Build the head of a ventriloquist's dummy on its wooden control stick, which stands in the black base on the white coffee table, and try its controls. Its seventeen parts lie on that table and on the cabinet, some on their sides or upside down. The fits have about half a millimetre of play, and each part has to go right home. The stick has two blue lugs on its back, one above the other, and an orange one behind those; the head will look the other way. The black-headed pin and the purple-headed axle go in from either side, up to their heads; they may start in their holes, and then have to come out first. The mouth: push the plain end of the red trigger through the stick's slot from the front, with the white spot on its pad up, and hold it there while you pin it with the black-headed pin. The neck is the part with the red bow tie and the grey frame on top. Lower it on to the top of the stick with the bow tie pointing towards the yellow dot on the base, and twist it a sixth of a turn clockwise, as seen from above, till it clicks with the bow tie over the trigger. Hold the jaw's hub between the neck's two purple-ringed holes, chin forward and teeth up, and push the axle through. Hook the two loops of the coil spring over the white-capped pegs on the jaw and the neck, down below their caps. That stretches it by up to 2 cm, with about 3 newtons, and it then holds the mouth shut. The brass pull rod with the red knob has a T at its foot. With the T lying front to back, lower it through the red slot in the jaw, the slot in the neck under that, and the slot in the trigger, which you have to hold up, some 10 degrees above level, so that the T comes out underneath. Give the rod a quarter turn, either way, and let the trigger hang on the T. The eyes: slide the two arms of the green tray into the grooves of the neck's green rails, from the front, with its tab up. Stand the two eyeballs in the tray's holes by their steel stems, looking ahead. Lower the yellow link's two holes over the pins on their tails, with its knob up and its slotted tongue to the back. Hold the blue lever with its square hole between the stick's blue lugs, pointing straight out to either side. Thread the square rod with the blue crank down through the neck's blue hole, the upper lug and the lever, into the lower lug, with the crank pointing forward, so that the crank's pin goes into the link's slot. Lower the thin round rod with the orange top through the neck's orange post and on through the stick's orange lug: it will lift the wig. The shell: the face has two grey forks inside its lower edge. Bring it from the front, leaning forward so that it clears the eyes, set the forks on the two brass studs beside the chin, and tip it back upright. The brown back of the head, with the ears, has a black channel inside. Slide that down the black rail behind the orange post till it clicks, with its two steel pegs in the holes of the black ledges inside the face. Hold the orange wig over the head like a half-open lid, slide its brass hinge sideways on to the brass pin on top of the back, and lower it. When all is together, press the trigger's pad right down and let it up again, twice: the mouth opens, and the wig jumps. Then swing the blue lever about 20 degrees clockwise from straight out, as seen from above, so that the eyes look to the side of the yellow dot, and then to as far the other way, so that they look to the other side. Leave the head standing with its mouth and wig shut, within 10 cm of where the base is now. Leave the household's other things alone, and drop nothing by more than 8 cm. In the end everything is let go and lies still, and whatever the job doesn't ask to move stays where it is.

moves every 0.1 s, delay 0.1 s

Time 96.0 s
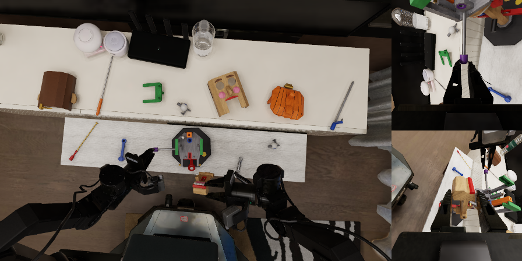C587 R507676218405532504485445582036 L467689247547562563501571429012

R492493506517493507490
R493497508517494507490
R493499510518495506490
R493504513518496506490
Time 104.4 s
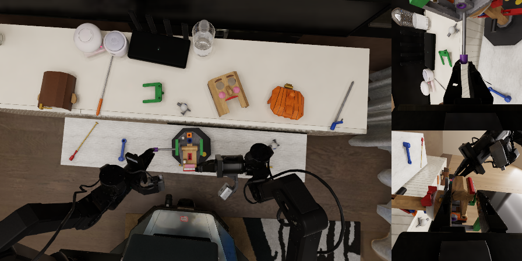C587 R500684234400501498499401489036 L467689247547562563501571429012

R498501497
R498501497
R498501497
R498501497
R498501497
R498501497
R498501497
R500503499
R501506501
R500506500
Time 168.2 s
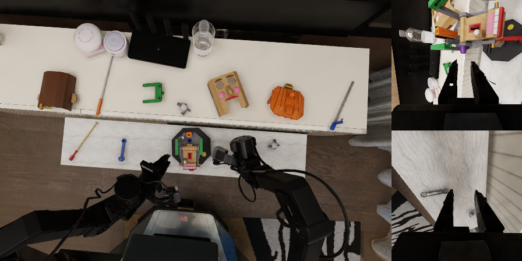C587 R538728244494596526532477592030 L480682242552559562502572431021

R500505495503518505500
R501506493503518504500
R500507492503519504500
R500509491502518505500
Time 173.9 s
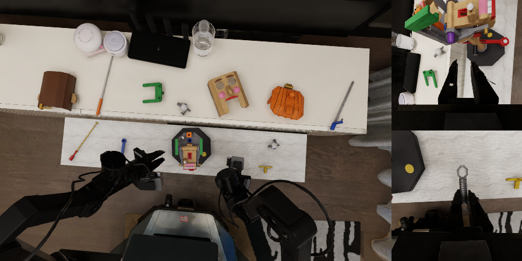C587 R534727227507589544599498489010 L475691243570561538501551414021

R474461503502491502491 L485507504491502493500
R475460502502491502491 L484505504491501493500
R477459501502492502491 L484504503491501493500
R477459500502492503491 L484503503491500493500
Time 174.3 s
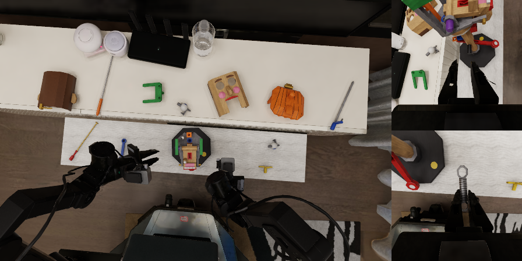C587 R524713227501589545600499501010 L470693243579556525503538407021

R479458500502492503491 L484501503491500493500
R480458501502491503491 L483500503491500492500
R480458501503492503491 L482498504491500492500
R480458505503492502491 L481498503492500492500
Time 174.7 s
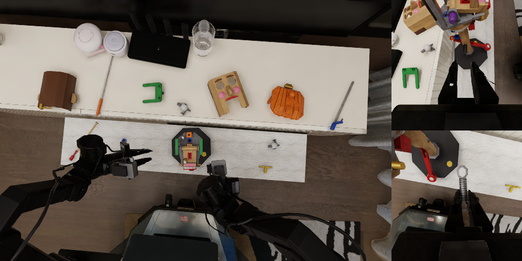C587 R518702226495589545599500511010 L465692243585550518505526404021

R479459506502492502491 L482496503492499492500
R479460509502493503491 L482495502492499492500
R478463513502493502491 L481493502492499491500
R477466517502494502491 L479492503492499490500
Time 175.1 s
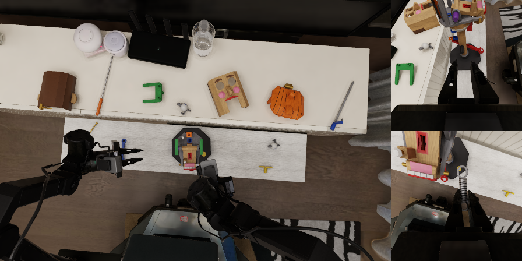C587 R511688229489589545598501521010 L459690243591540512506514401021

R477470518502495502491 L480493503493499491500
R477478521501496501491 L482494503494498493500
R478485522500497500491 L486494502495498494500
R480490521500497500491 L488495502497499495500
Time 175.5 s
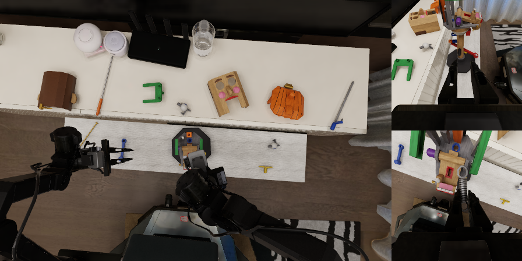C587 R503678236485588546596502527010 L453686243595530509508504400021

R483494517 L490496501498499496500
R489498510 L494499501
R492500508 L497500501
R493501508
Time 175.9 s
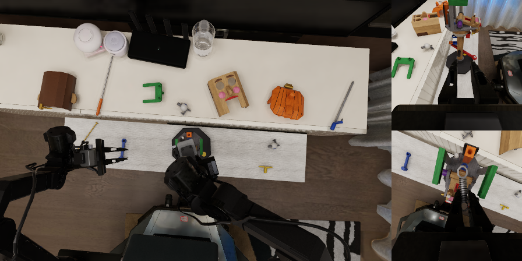C587 R498675242484588546596502529010 L450685243596526509509501400021

R493501509
R494501508
R495501507
R495501507
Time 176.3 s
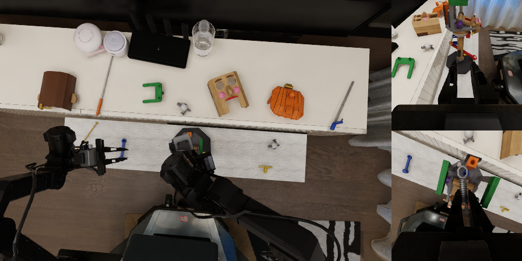C587 R496675245484588546596502529010 L450685243596526509509501400021

R495501506
R495501506
R497500503
hold
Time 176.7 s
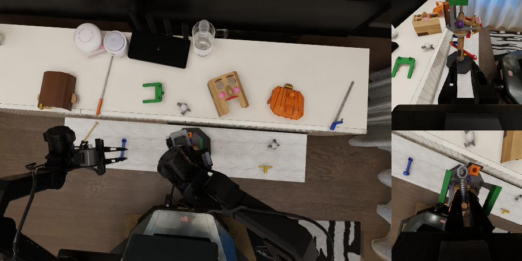C587 R494676248484588546596502529010 L450685244596526509509501400021

hold
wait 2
R500502500500498502491
R501505500500498503491
R503505500
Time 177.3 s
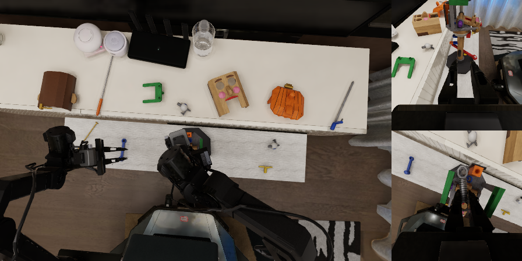C587 R493677247482588544595503532010 L450685244596526509509501400021

R503501500
hold
hold
hold
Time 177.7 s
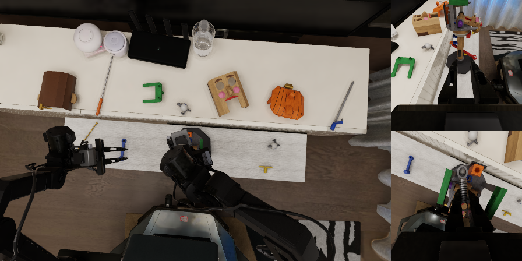C587 R494678247482588544595504531010 L450685244596526509509501400021

hold
R500501501498500500491
R499504501496500499491
R499504502497500499491
R499504501
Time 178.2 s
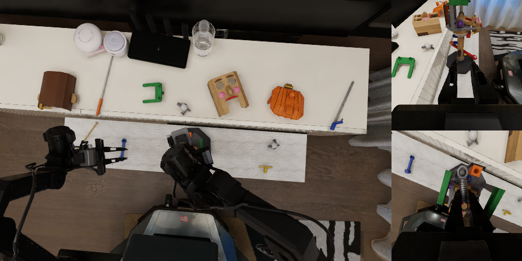C587 R494677248481588543595505531010 L450685244596526509509501400021

R499504500
R500502500
hold
R500504500499501499491
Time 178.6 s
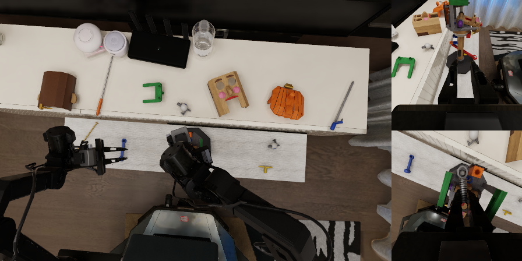C587 R494678248482589542595505531010 L450685244596526509509501400021

R500507499
R500507499499501499491
R501508499
R500508500
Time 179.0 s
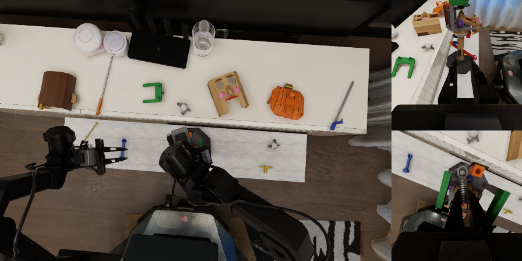C587 R494680248483590541595504530010 L450685244596526509509501400021

R500507500
R500504499
R500502499
hold
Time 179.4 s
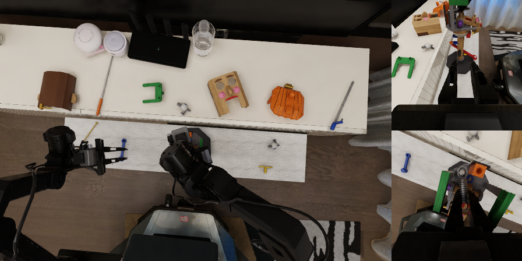C587 R494682248484590541595504530010 L450685244596526509509501400021

hold
hold
R500501500500500500509
hold
hold
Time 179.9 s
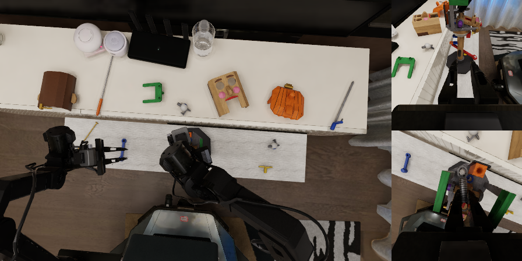C587 R494682248483590541595504530010 L450685244596526509509501400021

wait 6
R501499497501499500500
R502497494
R503497491501499500500
R503498491502500500500
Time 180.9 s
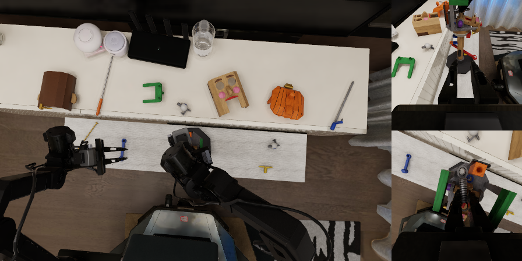C587 R494682247483589542595505530010 L450685244596526509509501400021

R503498491
R504499489501499500500
R503499489500500500500
R501500489499502499500
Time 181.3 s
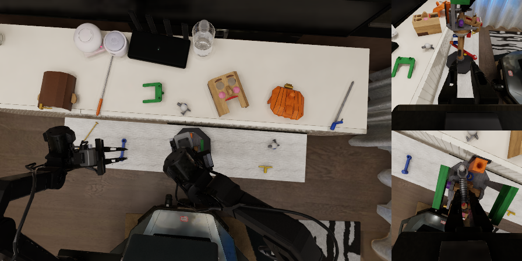C587 R495682245482588545596505529010 L450685244596526509509501400021

R499500491499506499500
R497500493499508498500
R495499495499509498500
R494501495499508498500
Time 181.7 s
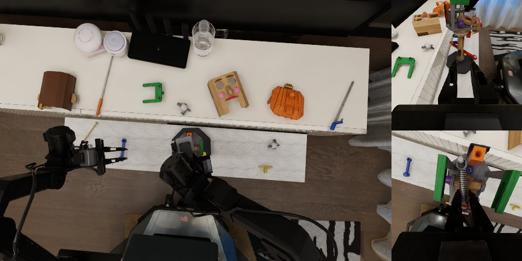C587 R495682243486588545598506519010 L450685244596526509509501400021

R494501496499508498500
R494500495499509499500
R494500495499508498500
R494500495499507498500
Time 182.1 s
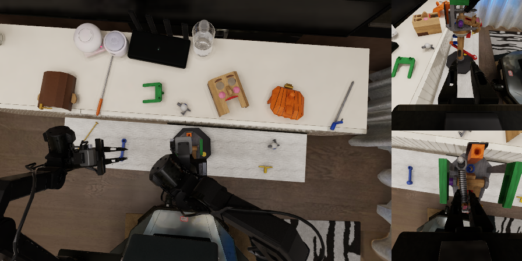C587 R493681243493588546600506504010 L450685244596526509509501400021

R496501496500504498500
R497501496
R498501496
R499500497
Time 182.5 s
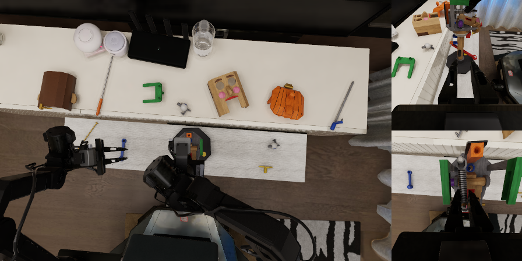C587 R492681243497588547600504498010 L450685244596526509509501400021

R499500497
R499500496
R499500497
R499500498
hold
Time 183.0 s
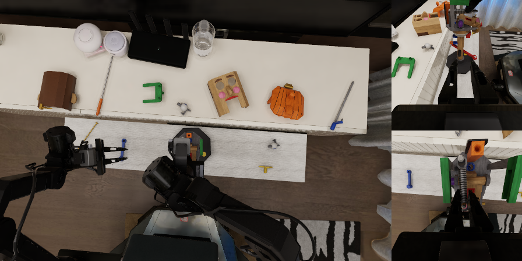C587 R492681242497588547600504498010 L450685244596526509509501400021

R499500499499499500505
hold
hold
hold
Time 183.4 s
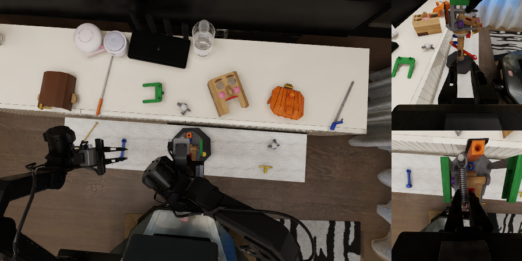C587 R492681242498588547600503499010 L450685244596526509509501400021

hold
hold
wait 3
R501502497502500497500
R502503495503500495500
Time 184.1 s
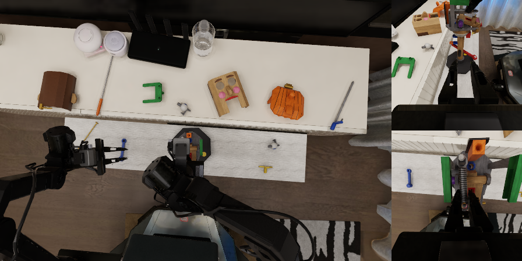C587 R492681242497588547600504499010 L450685244596526509509501400021

R501504494503499494500
R501503497501500497500
R501502498
R501502499
